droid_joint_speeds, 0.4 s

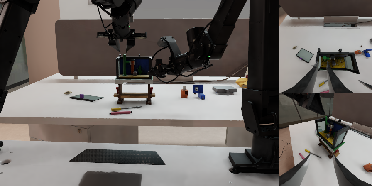R joints 17 95 44 29 -36 -11, 389 -76 133, 53 78 -34, 81 -58 -6, 59. L joints -37 114 107 -41 -32 -28, 465 49 207, 74 5 -67, 4 -100 -3, 21. Camera -474 -85 264, 97 8 -23, 8 -100 0

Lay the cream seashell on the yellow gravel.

[0.00, 0.00, 0.00, 0.00, 0.00, 0.00, 0.31, 0.75, -0.09, 0.49, -0.60, 1.03, 0.95, 0.74]
